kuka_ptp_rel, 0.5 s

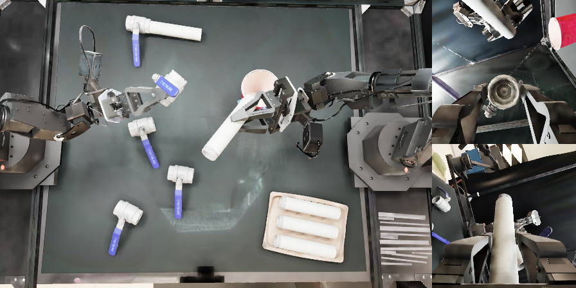R joints -26 -1 54 -54 -71 -45, 23 -53 238, -40 91 11, 30 2 95, 32. L joints 3 -12 64 -18 -59 -59, 78 79 244, 33 -94 11, 34 1 -94, 42. Camera -116 6 863, 15 -3 -99, 0 -100 4

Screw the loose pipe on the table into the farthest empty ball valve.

R: PTP_REL {A1 -8.64, A2 1.62, A3 -8.55, A4 -8.75, A5 -10.75, A6 -9.00}
R: GRIP(0.0)
L: PTP_REL {A1 -10.42, A2 -1.93, A3 -3.89, A4 -15.83, A5 -6.21, A6 -5.80}
L: GRIP(0.0)
